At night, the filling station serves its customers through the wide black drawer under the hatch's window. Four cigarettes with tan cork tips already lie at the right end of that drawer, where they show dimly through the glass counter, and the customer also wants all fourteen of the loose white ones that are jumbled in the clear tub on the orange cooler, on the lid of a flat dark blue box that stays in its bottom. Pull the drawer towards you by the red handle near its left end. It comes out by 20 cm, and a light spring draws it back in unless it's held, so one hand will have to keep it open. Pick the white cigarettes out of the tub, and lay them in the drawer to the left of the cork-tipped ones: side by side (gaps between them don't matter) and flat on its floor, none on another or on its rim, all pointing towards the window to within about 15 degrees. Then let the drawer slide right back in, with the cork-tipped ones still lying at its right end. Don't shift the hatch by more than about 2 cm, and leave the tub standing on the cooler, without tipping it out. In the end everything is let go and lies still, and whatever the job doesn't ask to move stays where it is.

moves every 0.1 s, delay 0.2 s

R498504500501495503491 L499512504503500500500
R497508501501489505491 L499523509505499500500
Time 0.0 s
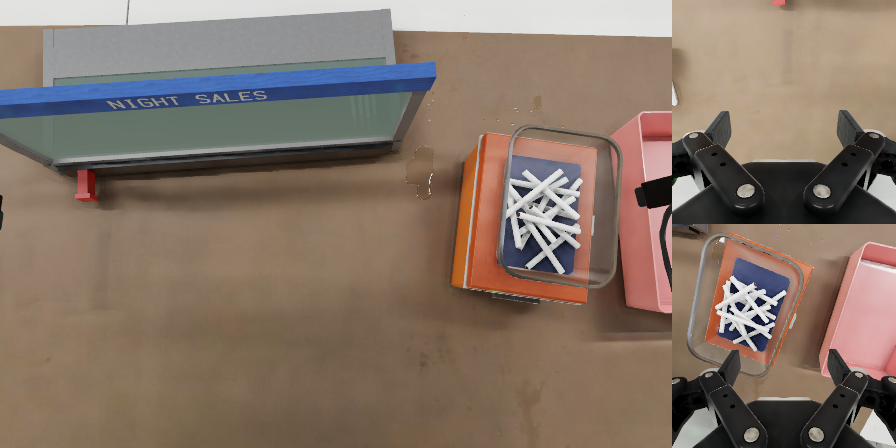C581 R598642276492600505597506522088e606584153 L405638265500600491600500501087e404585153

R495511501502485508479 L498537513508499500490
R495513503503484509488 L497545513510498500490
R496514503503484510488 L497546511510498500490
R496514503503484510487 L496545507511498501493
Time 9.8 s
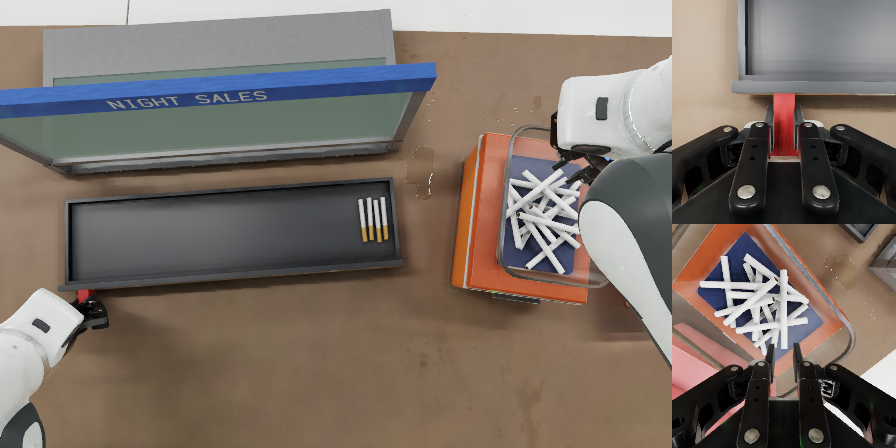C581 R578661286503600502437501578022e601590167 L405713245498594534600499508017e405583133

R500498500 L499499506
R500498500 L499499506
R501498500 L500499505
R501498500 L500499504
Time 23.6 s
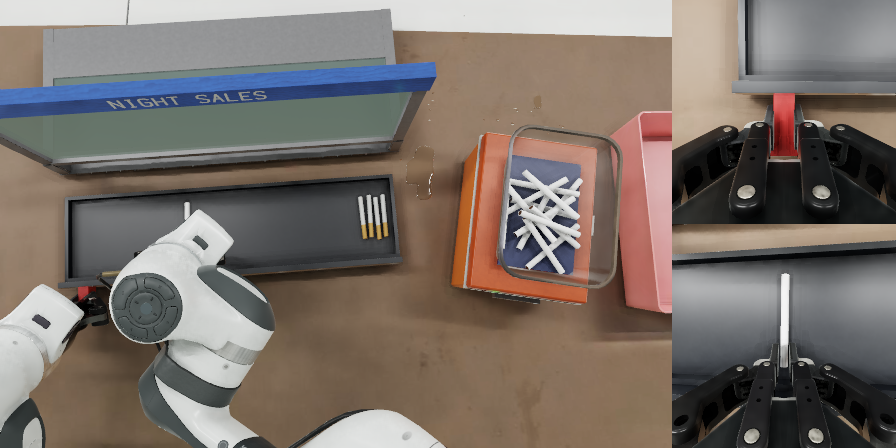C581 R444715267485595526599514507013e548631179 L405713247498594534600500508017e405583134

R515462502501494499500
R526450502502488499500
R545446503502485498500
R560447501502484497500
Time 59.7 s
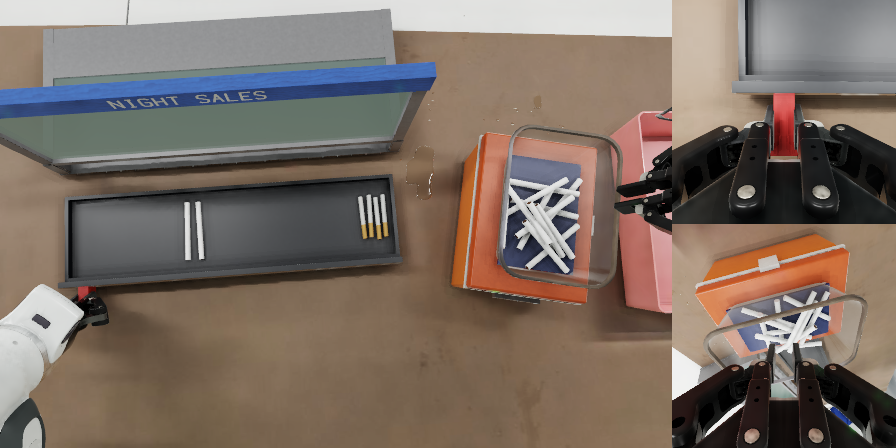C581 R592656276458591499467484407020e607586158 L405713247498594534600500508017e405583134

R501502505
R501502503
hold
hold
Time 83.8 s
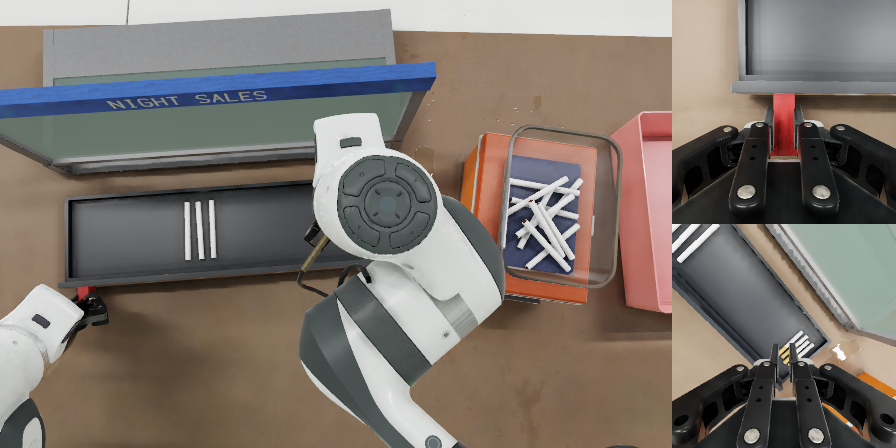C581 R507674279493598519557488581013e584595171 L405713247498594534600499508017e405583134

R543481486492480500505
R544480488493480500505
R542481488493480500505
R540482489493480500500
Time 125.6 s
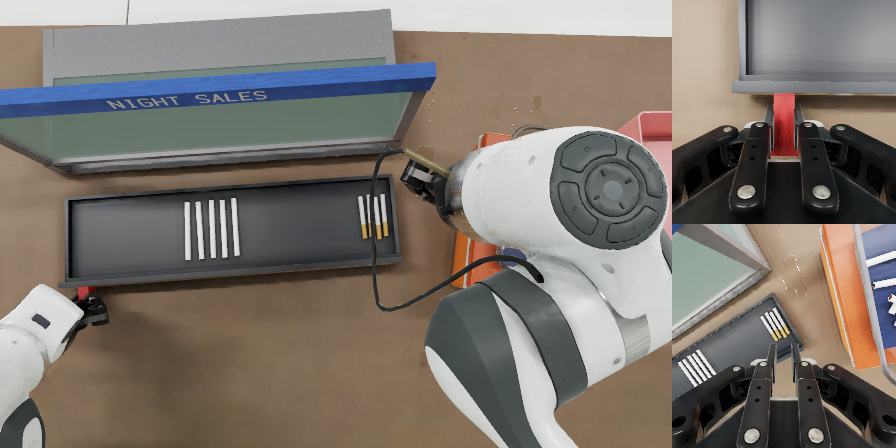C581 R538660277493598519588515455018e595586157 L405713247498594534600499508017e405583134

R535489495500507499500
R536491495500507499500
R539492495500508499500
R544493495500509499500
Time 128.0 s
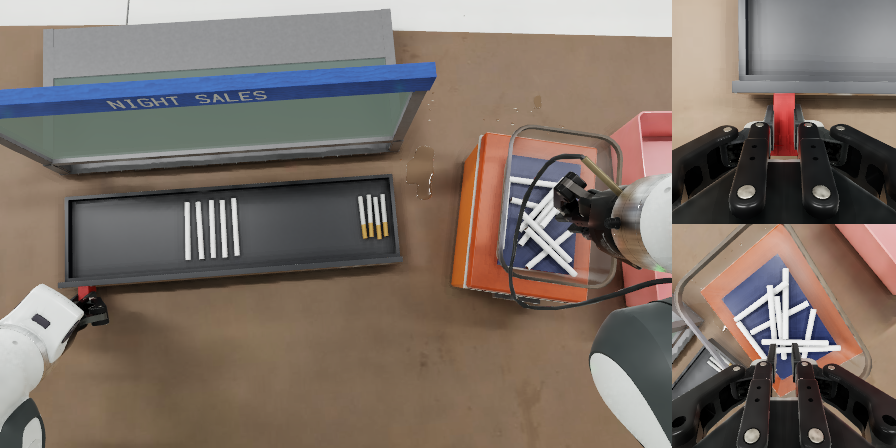C581 R578662271502598517572511432018e608583144 L405713247498594534600499508017e405583134

R502491505
R502493505
R501495504
R500498504
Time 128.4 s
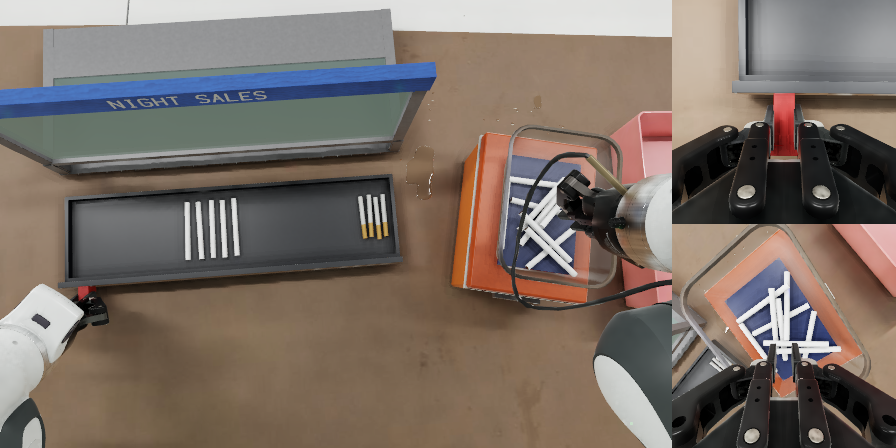C581 R579660271502598519572512432018e608583143 L405713247498594534600499508017e405583134

R499500503
R499501502
R499501502
R499502501
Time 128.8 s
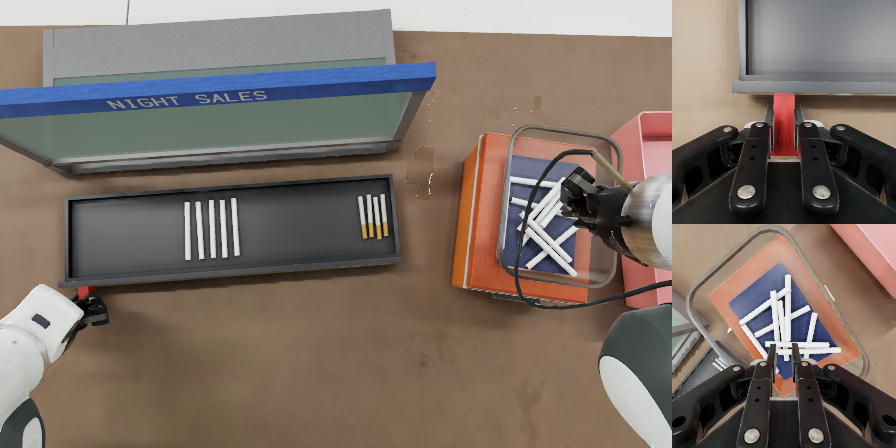C581 R579659272502598520572513432018e608583143 L405713247498594534600499508017e405583134

R499502501
R499502501
R499502501
R499502501
R499502501
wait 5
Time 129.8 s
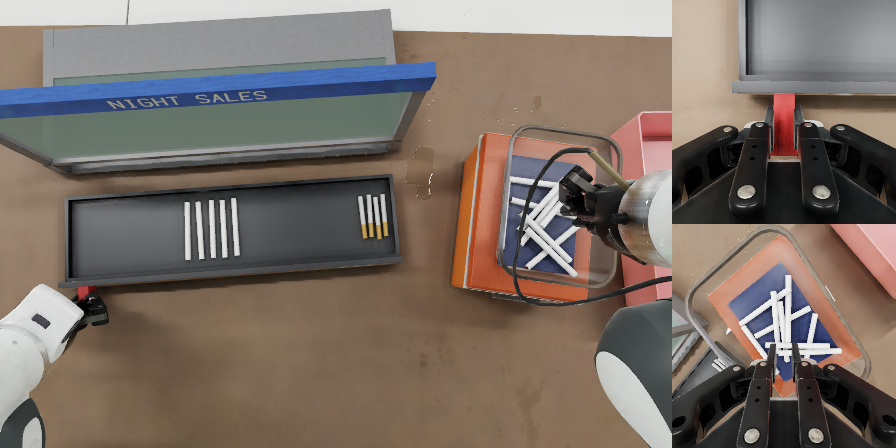C581 R579660272502598519572512432018e608583144 L405713247498594534600499508017e405583134

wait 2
R500512500
R500525500
R500535500500500500505
R500538500501500501505
R501535500501500501505
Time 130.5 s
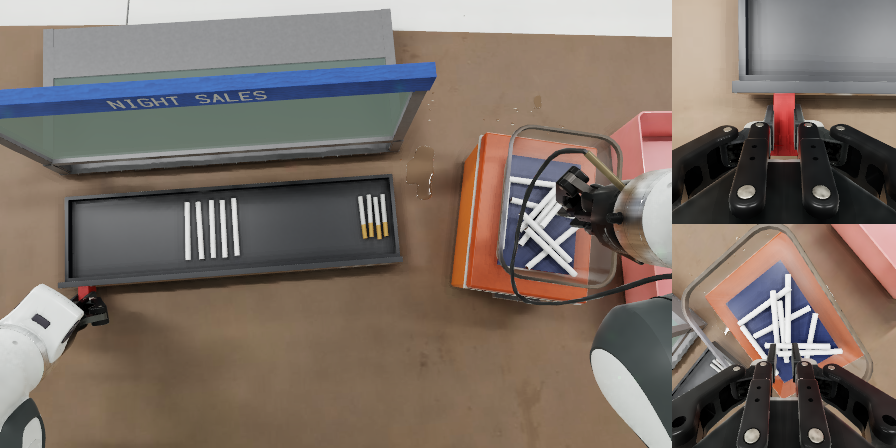C581 R578663272503598518572511432018e607583145 L405713247498594534600499508017e405583134

R502528499
R502521500
R502517500
R502514500
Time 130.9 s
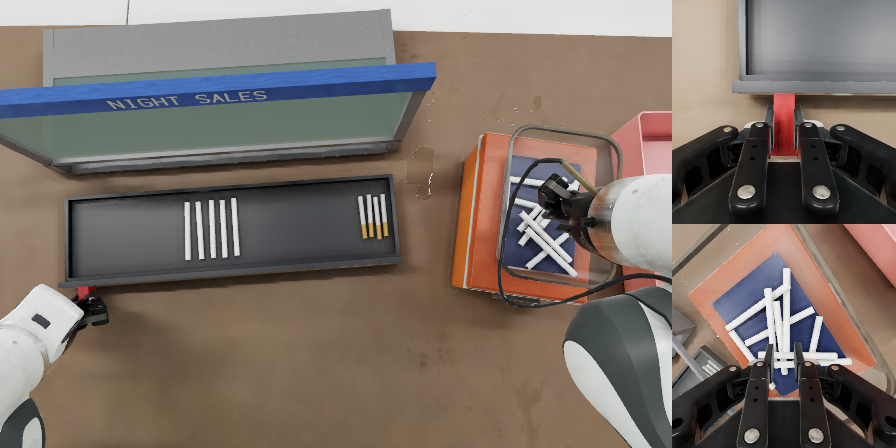C581 R578672272503598518573510432023e606583147 L405713247498594534600499508017e405583134

R502511500
R502511500
R501511501
R501512501
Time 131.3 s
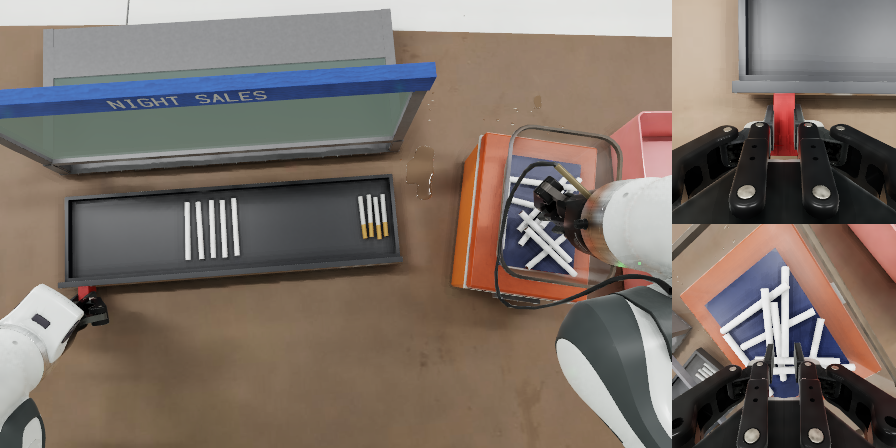C581 R578675273503598518573510432023e606583148 L405713247498594534600499508017e405583134

R501511501
R501509501
R501506500
R501505500
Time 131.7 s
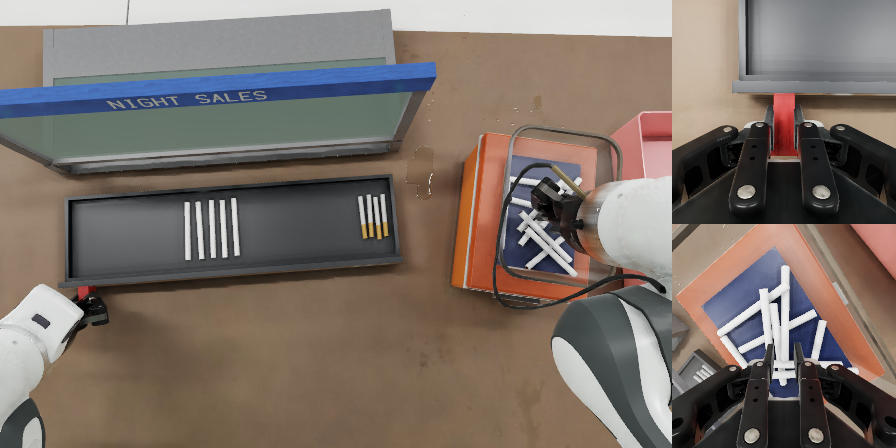C581 R578677273503598518573510432023e605583149 L405713247498594534600499508017e405583134

R501504500
R501504500
R501504499
R500503498
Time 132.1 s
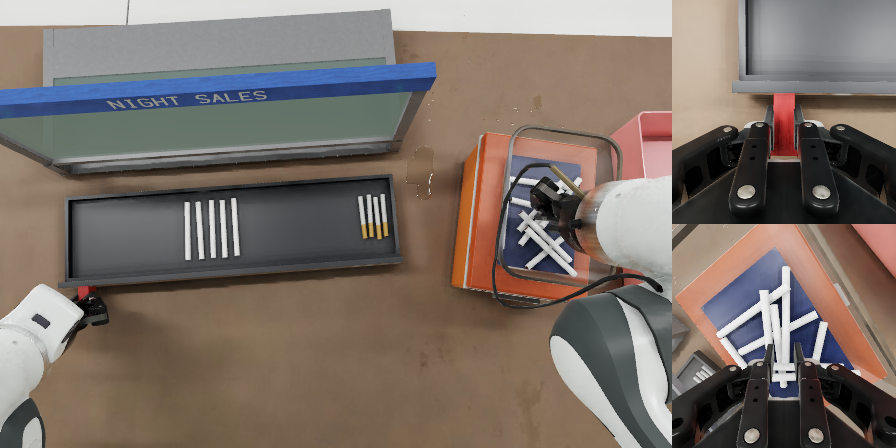C581 R579678274503598519572511432023e605583149 L405713247498594534600499508017e405583134

R499501498
R499499498500500501476
R499499497500500501476
R499499497500500501477
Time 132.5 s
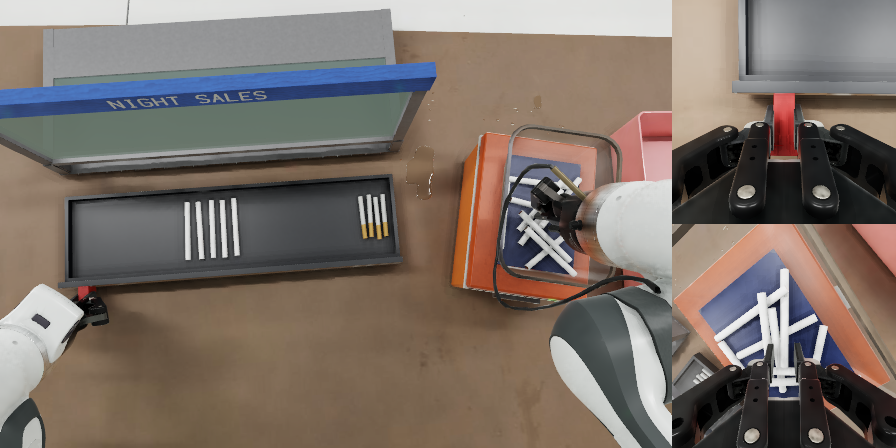C581 R579679274503598520572511432023e605583149 L405713247498594534600499508017e405583134

R499500496499500501492
R499501496499500501493
R499500496499500501493
R499500496499500500493
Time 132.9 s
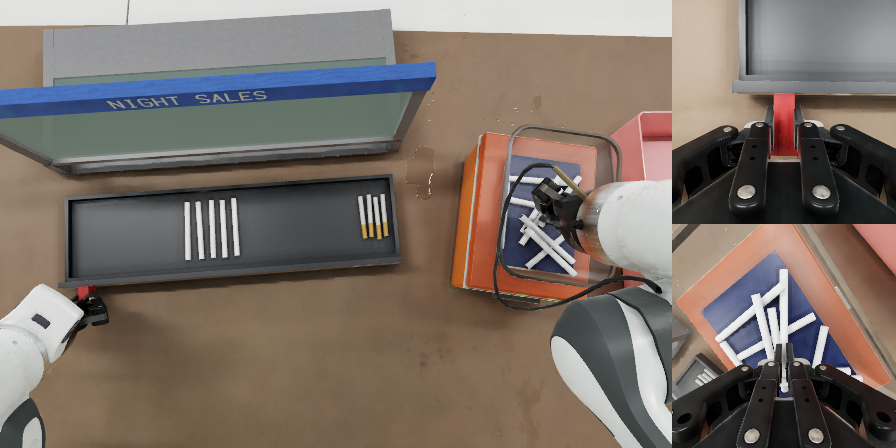C581 R579679274502598520572512432007e605583149 L405713247498594534600499508017e405583134

R499500496
R499500496
R499500497
R499500498
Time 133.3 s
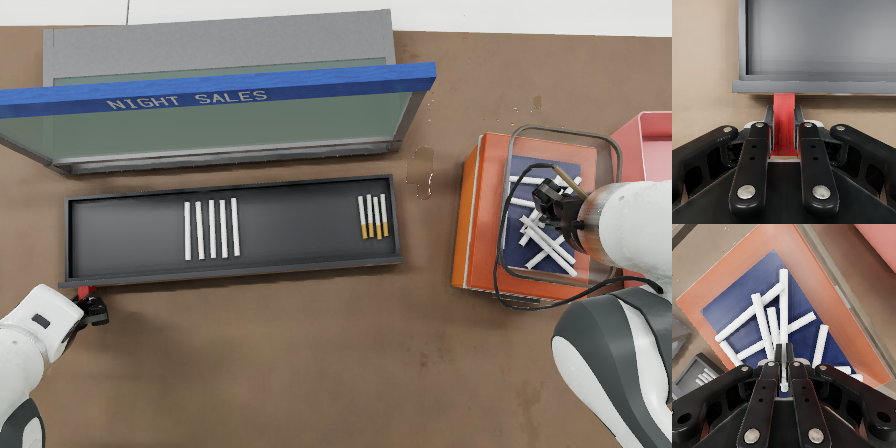C581 R579679274502598520572512431007e605583148 L405713247498594534600499508017e405583134

hold
hold
hold
hold
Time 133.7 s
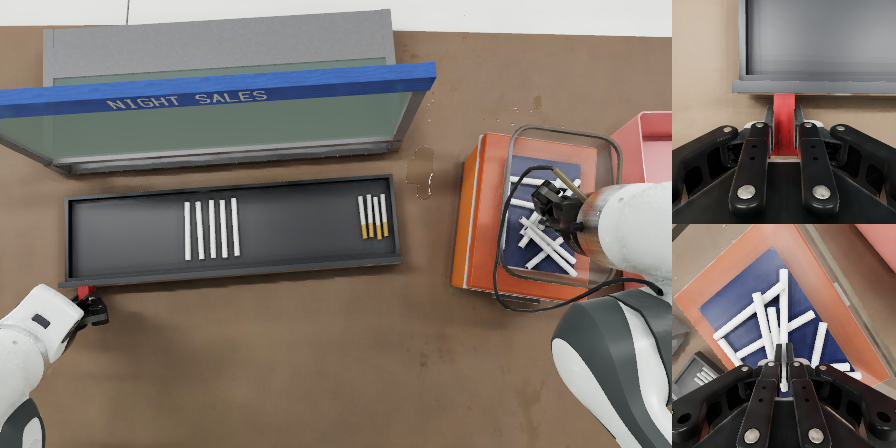C581 R579679273502598519572512432007e606583148 L405713247498594534600499508017e405583134

hold
hold
R496498496
R491497491
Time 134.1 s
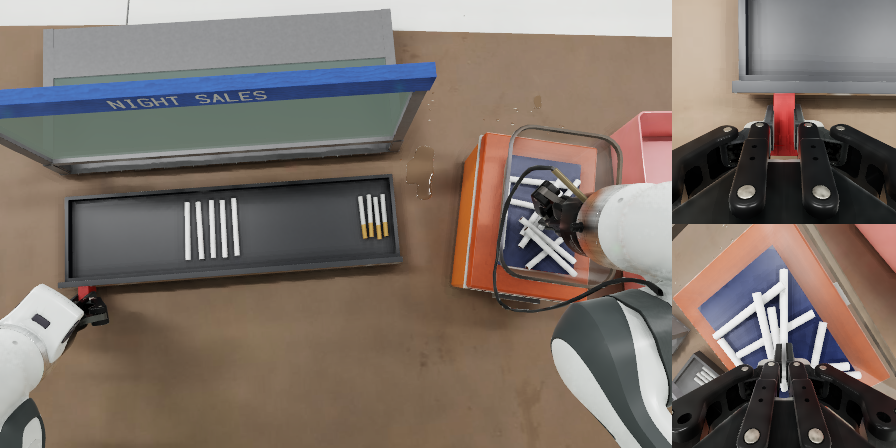C581 R579679273502598519572512432007e606583148 L405713247498594534600499508017e405583134

R487496486
R485494484
R488487486
R493479489
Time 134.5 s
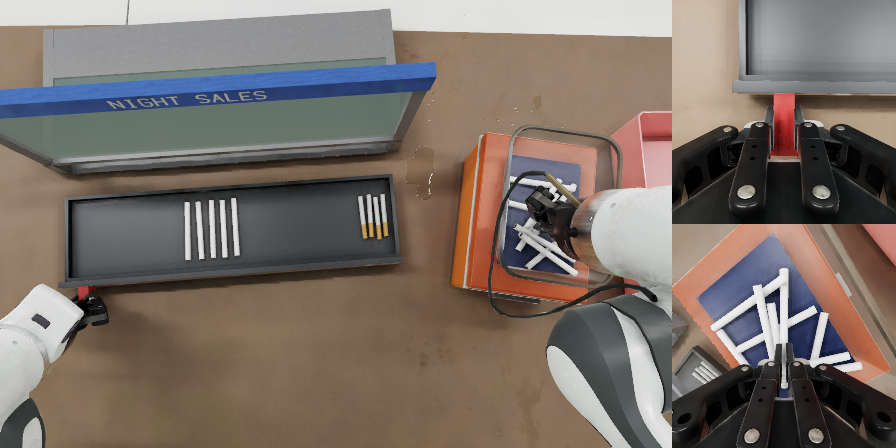C581 R575679270502598518573511432007e606583147 L405713247498594534600499508017e405583134

R498471495
R502467499
R503461503503501499493
R502457506503501499493
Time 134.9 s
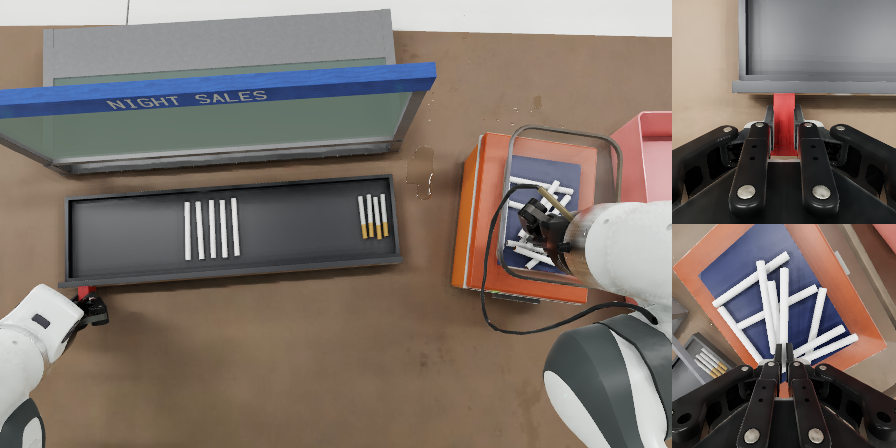C581 R573673265501599517573511432007e607582143 L405713247498594534600499508017e405583134

R502450508503501499493
R502445508502501499493
R502458509
R502472509
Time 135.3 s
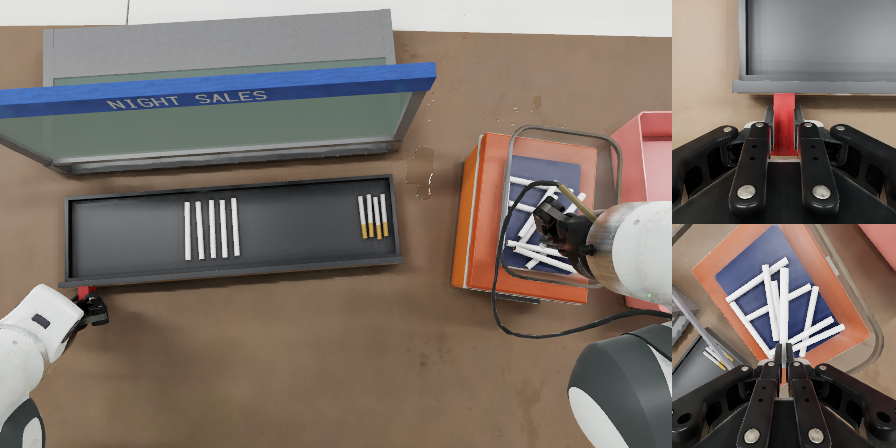C581 R573661265501598518572512432007e609582140 L405713247498594534600499508017e405583134

R501486509
R501494509
R501495509
R501495509
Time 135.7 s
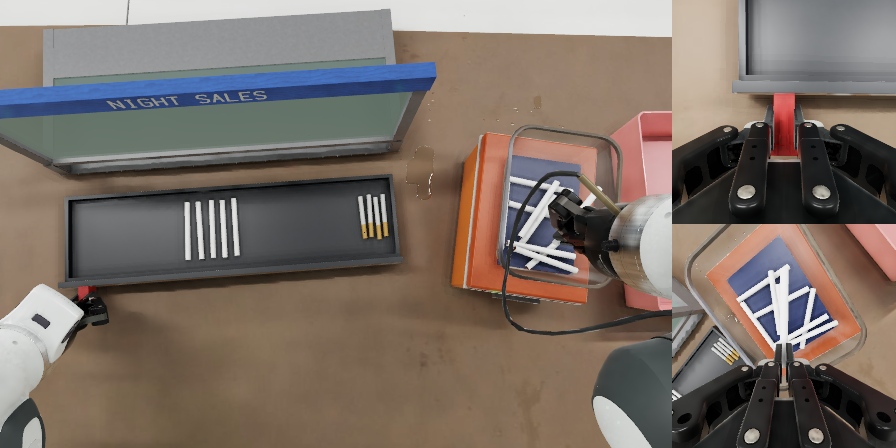C581 R573657265501598518572512432007e609582139 L405713247498594534600499508017e405583134

R501495509
R501497508
R502499506
R502501505
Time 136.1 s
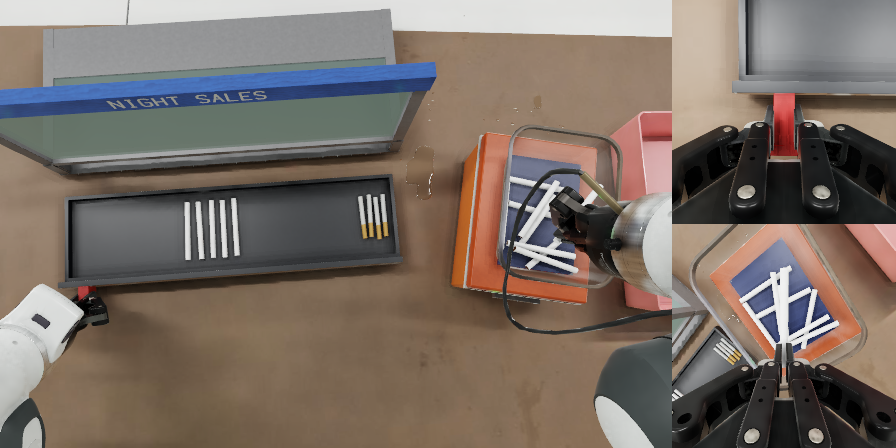C581 R573655266500598519572513432007e609582139 L405713247498594534600499508017e405583134

R502502504
R502502504
R502502503
R502501501
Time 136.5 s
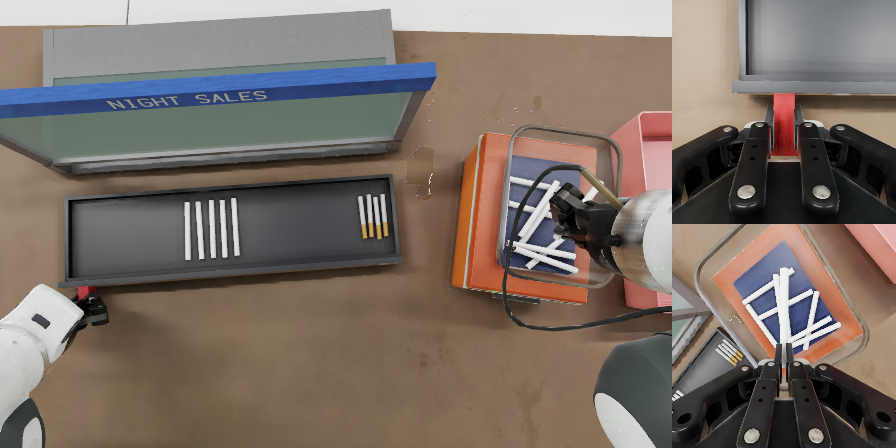C581 R573655267501598519572513432007e609582140 L405713247498594534600499508017e405583134

hold
hold
hold
hold
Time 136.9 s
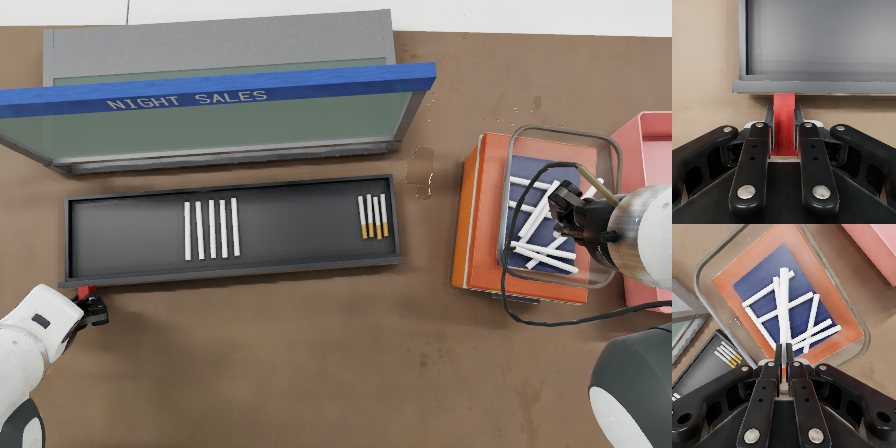C581 R573656267502598519572512432007e608582141 L405713247498594534600499508017e405583134

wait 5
R487496499501497499493
R474494499501494499493
R460493499501490498493
R451495500501488498493
R448498501501488497493
R462501503500490497493
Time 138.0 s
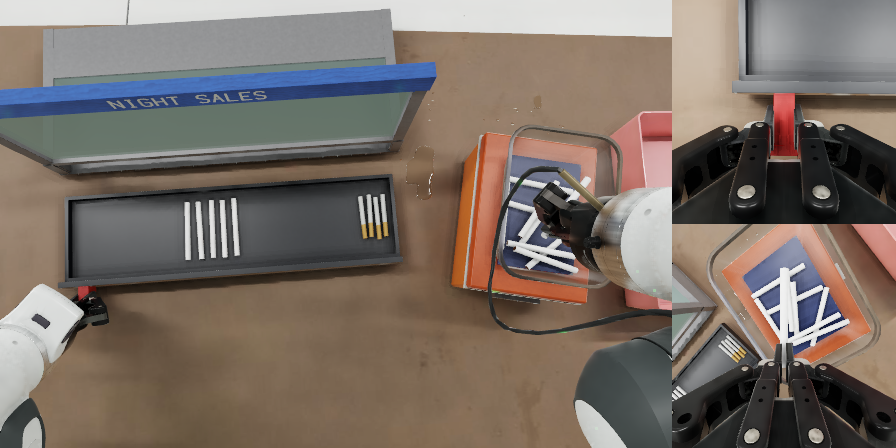C581 R563653266501598521577513438007e607582141 L405713247498594534600499508017e405583134

R462505505500490497493
R461508507500490497493
R454509507500489497493
R461508507500490497493
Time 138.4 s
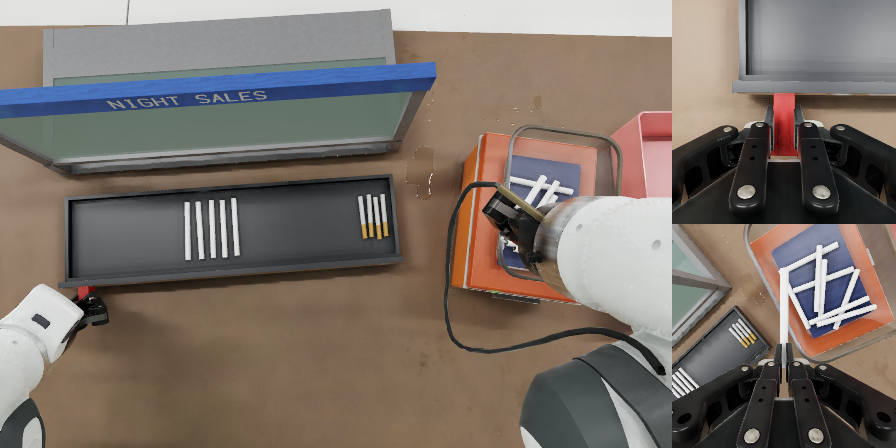C581 R552653266501598522582512444007e604583144 L405713247498594534600499508017e405583134

R459511507500490497493
R458513508500489498493
R454515508501488498493
R462513508501490498493
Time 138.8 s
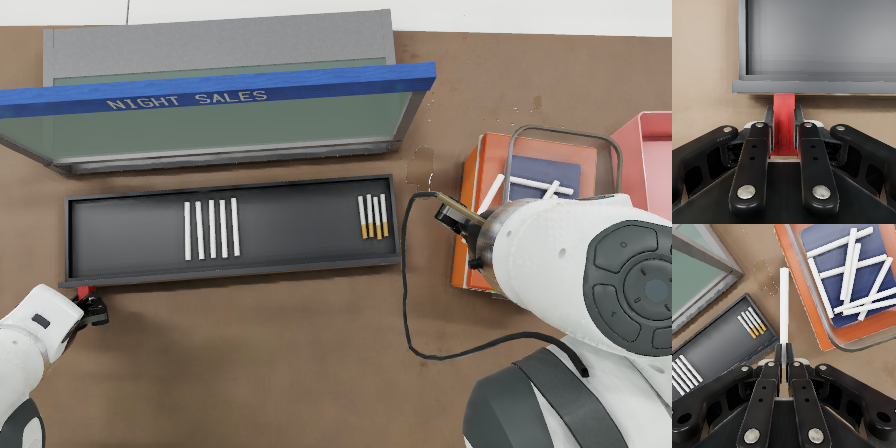C581 R542655266502598522586510450007e600583147 L405713247498594534600499508017e405583134

R461515508501490498493
R459517508501490498493
R454520508501489498493
R461517508501491499493
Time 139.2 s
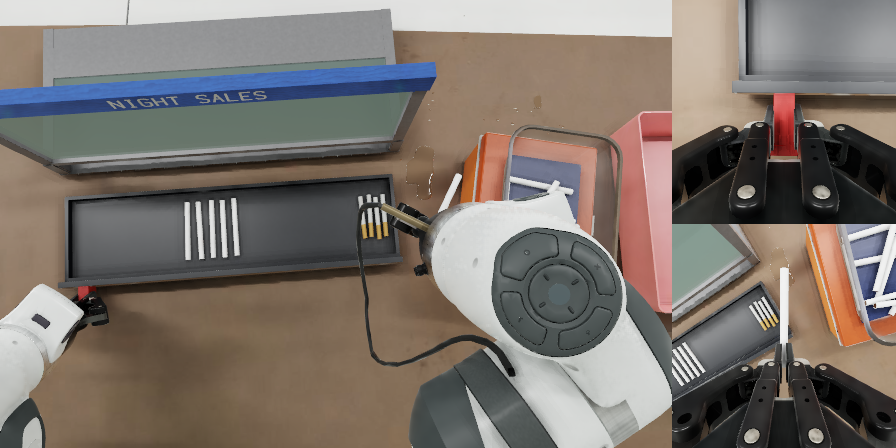C581 R531659266502597523590509457007e596585151 L405713247498594534600499508017e405583134

R460520508500490499493
R459521509500490499493
R455523509501490498493
R463520508501491498493
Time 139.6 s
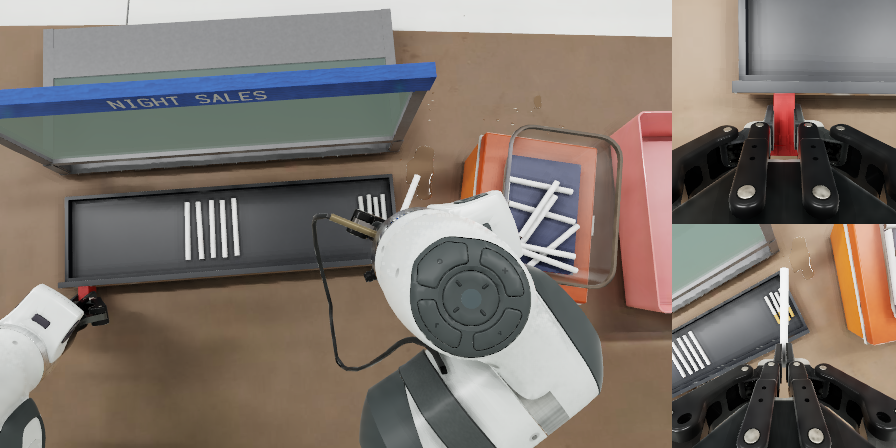C581 R520664266501597524593508464007e591587155 L405713247498594534600499508017e405583134

R461522508501492499493
R460524508500492499493
R456526508500492499493
R463522507500493499493
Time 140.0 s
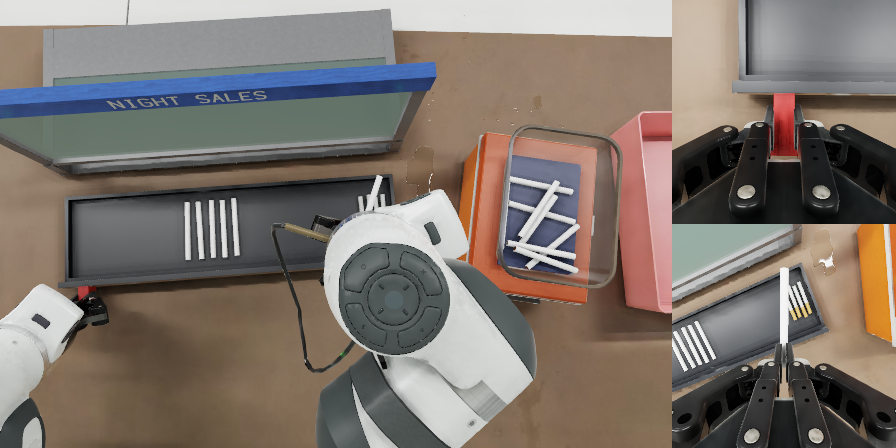C581 R510669267501597524595506470007e586589160 L405713247498594534600499508017e405583134

R461524508501493499493
R459525508501493499493
R455528507501492500493
R463523507500494500493
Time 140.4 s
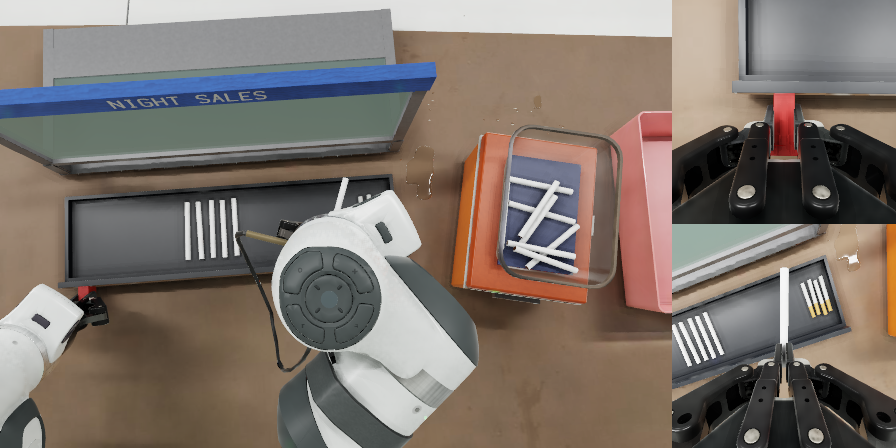C581 R499676267501597525597505477007e580594165 L405713247498594534600499508017e405583134

R462526507500493500493
R461527508501493499493
R457530508501491499493
R463525507500492499493
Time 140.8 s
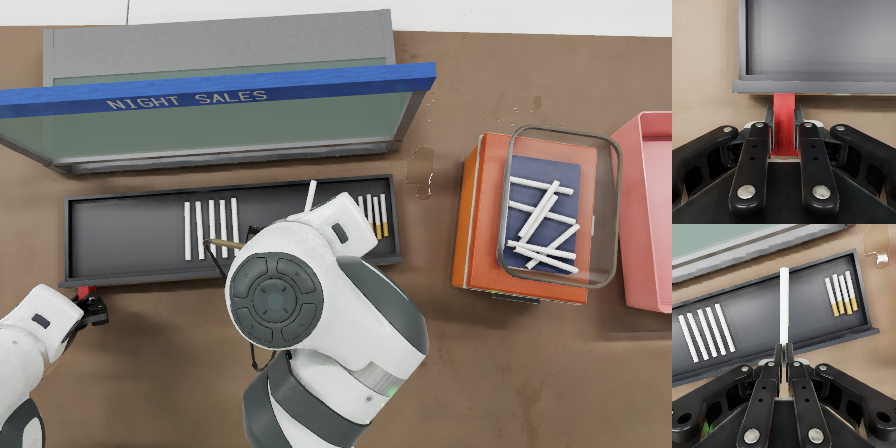C581 R489683268501597526598504482007e574598169 L405713247498594534600499508017e405583134

R463528507500491499493
R462531508501490499493
R460534507501488499493
R466529506500489499493
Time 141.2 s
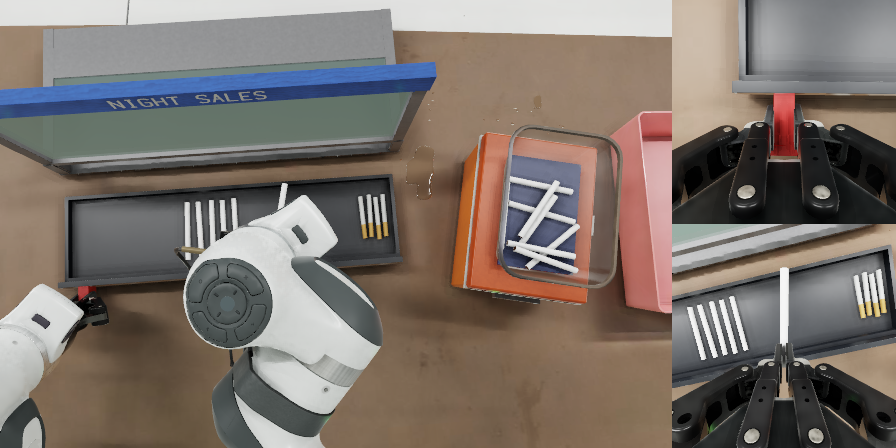C581 R480690268501596527599502489007e568604172 L405713247498594534600499508017e405583134

R469534506500487499493
R473537507501484498493
R479533507501486499493
R485534505500490500493
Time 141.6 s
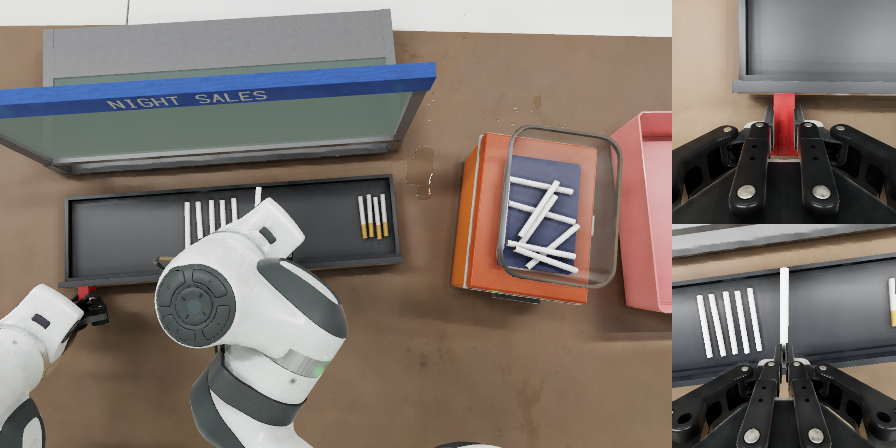C581 R473697268500596527600500499007e564609175 L405713247498594534600499508017e405583134

R490531503500494500493
R493528502500496500493
R494521502500497501493
R495519500499497501493
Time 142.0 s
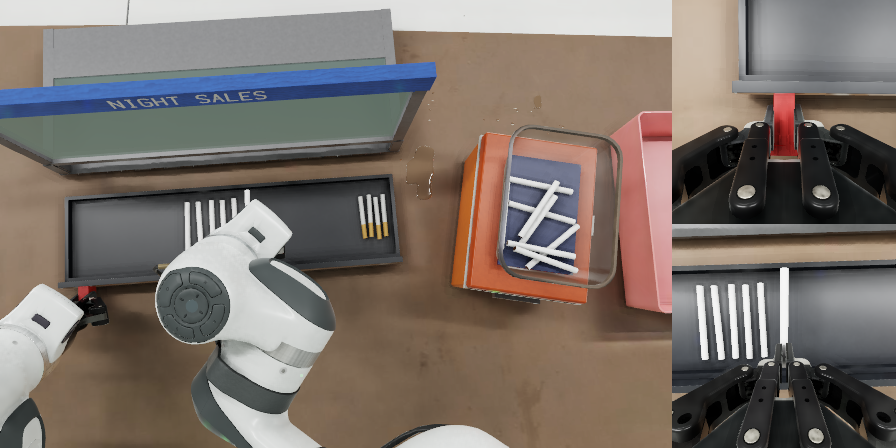C581 R470706269499596528600499505007e561613177 L405713247498594534600499508017e405583134

R496517499
R497517498
R497515498
R498515497
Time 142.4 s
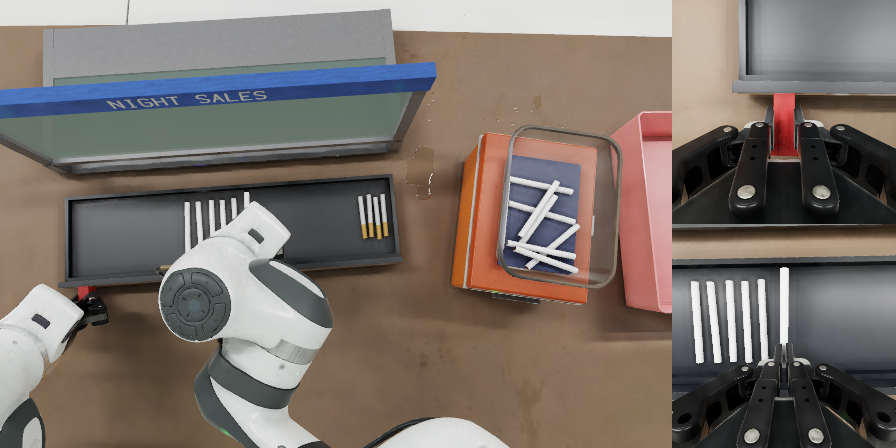C581 R470709269499596528600499506007e560614178 L405713247498594534600499508017e405583134

R498516496
R499516496
R499517496
R499514497
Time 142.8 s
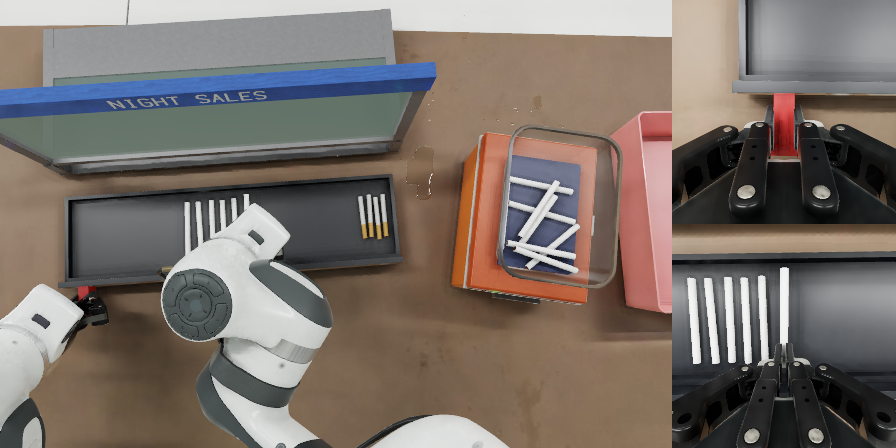C581 R469711268499596527600500506007e560615178 L405713247498594534600499508017e405583134

R499512497
R499509498
R499508498
R499508499
